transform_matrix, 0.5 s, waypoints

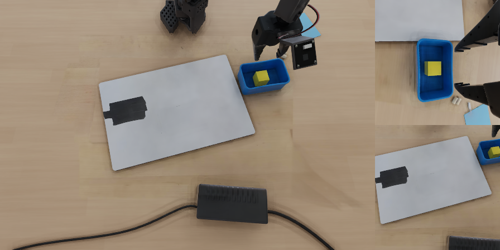R 139 165 83, 2 0 -100, 17 -99 0, 36. Camera 399 4 444, -31 1 -95, 0 100 1
matrix: 0.985 0.171 0.024 0.139 0.171 -0.985 0.003 0.165 0.024 0.001 -1.000 0.083; gripper: 0.036

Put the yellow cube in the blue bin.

matrix: 0.985 0.171 0.021 0.133 0.171 -0.985 -0.001 0.158 0.020 0.004 -1.000 0.089; gripper: 0.037
